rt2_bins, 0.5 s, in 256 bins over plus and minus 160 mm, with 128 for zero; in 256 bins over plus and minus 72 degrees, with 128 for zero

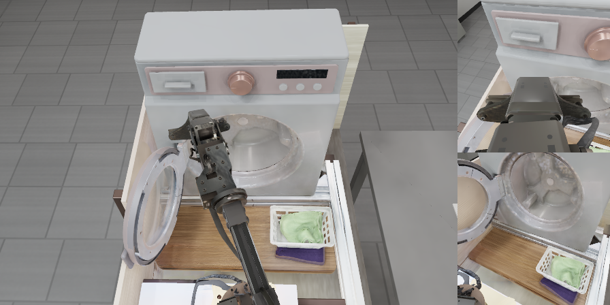R 255 92 409, 81 28 -52, 28 -96 -7, 0. Camera -201 -1 927, 60 5 -80, 3 -100 -4

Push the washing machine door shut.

0 115 168 118 119 158 143 255
